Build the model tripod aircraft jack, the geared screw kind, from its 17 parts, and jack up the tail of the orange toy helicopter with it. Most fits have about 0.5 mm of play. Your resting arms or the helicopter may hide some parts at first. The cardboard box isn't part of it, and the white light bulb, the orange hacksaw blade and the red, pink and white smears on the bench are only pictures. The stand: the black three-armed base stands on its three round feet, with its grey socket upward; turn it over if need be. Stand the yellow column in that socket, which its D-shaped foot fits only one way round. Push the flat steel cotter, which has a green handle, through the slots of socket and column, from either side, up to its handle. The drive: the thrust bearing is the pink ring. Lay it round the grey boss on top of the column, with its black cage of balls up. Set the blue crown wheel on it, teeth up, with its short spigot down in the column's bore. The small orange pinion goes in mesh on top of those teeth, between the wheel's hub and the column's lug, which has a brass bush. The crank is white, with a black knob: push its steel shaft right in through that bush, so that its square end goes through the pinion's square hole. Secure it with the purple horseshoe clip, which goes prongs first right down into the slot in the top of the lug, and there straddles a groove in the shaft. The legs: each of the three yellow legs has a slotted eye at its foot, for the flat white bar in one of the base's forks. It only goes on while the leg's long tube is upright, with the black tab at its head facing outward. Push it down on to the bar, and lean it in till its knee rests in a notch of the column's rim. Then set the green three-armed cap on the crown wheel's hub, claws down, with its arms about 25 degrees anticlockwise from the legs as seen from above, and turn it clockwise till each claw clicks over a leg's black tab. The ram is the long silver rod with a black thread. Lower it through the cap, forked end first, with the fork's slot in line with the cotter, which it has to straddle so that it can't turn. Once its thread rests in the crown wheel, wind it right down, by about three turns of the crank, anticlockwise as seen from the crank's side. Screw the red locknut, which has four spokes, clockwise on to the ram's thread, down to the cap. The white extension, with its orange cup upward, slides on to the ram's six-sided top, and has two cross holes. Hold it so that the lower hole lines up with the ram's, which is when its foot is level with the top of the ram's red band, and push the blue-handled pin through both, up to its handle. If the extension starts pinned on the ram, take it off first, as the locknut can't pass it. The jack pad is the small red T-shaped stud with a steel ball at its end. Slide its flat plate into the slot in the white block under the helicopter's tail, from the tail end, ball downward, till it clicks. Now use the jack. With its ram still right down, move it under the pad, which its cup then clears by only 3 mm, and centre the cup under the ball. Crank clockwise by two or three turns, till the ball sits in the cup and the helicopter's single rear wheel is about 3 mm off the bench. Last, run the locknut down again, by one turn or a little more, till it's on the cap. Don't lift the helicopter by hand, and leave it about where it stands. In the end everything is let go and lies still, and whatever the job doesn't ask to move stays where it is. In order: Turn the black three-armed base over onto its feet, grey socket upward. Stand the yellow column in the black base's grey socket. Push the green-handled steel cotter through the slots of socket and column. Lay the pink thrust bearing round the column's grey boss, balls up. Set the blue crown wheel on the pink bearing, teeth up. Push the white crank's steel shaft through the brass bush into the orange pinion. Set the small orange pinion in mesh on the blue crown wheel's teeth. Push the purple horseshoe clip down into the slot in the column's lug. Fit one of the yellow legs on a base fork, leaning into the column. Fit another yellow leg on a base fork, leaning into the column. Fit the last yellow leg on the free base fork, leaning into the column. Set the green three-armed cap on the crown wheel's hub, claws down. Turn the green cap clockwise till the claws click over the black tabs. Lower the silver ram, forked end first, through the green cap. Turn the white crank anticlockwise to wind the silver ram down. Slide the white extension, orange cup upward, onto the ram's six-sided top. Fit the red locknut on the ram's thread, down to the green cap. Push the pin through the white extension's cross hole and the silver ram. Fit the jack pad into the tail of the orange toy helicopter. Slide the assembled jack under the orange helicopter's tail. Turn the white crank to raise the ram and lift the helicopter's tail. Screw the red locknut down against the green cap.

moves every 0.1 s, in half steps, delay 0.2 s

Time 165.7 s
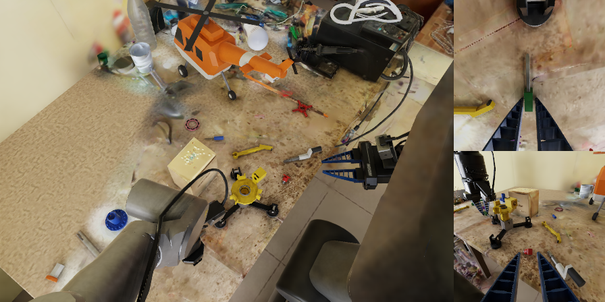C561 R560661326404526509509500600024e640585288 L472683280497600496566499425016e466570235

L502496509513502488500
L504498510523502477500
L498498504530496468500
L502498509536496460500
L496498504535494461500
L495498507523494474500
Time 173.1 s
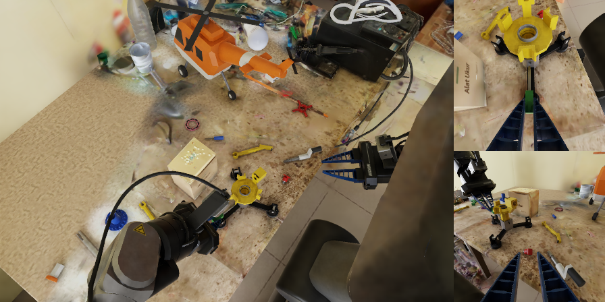C561 R560661326404526509509500600024e640585288 L493671297548575545565503424011e470578215

L501502504
L504504504501500499491
L504506504
L504506504
L505506503501500499491
L505506503501498499491
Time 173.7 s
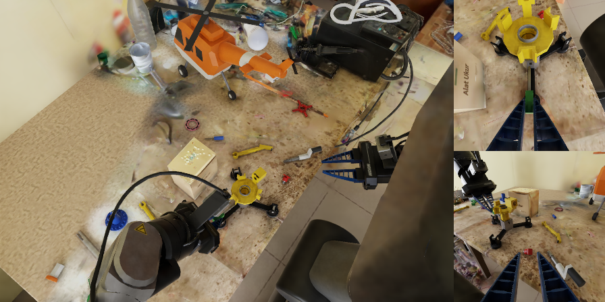C561 R560661326404526509509500600024e640585288 L494672298549575545565504424011e471579215

L503504503
hold
hold
hold
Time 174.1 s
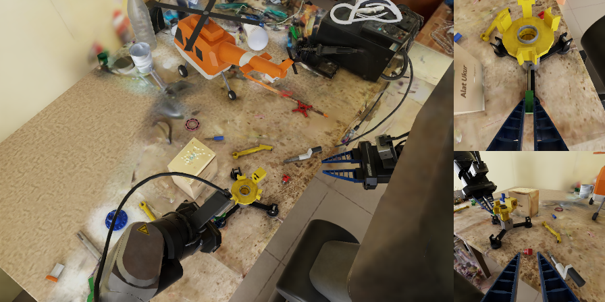C561 R560661326404526509509500600024e640585288 L495672298549574546565504424011e471580215

hold
L501500499500500497491
hold
hold
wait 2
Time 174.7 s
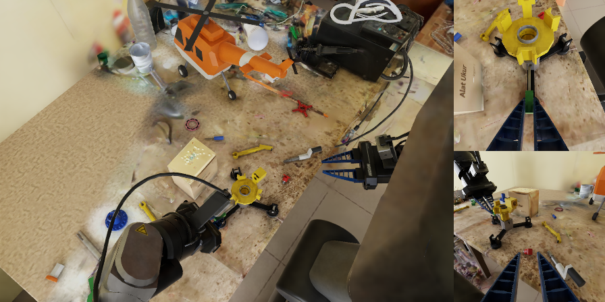C561 R560661326404526509509500600024e640585288 L495673298550574546566503425011e471580215

hold
L500502500500502500505
L503502500
L504502502
L504502504501500499500
L508504506
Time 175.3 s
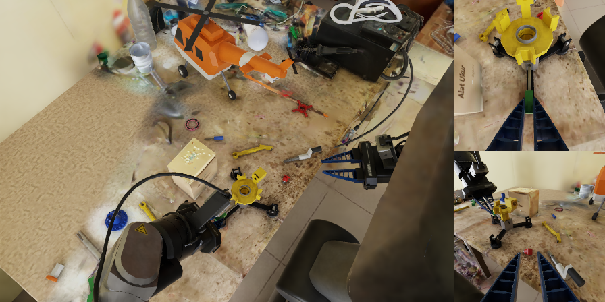C561 R560661326404526509509500600024e640585288 L495673298550573546565503424011e472580216

L507504505503500497500
L504502504
L505504503500500497500
L507504505502500496500
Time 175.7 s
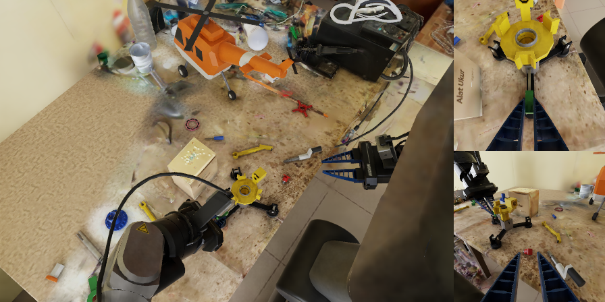C561 R560661326404526509509500600024e640585288 L496673299551572547565504424011e472582216

L505502503
hold
hold
hold
